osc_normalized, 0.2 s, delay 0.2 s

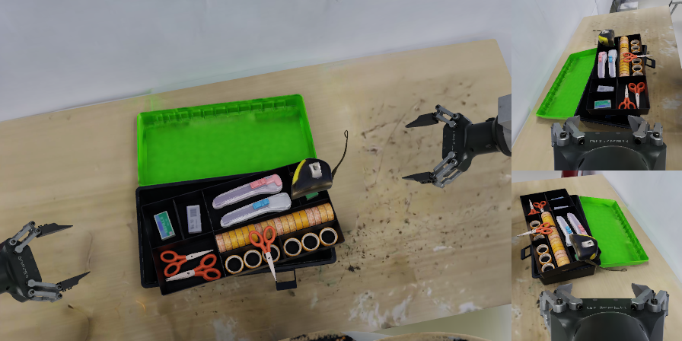R 367 -278 240, 27 60 -76, 94 -34 6, 92. L 313 291 262, 28 -67 -69, -96 -18 -22, 77. Camera 86 51 1118, 33 -7 -94, -22 -98 0

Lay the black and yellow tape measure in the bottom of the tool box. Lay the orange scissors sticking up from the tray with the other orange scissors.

[0.071, 0.231, -0.076, -0.061, 0.041, 0.220, -0.69, 0.004, -0.249, -0.042, 0.098, -0.014, -0.326, -0.20]
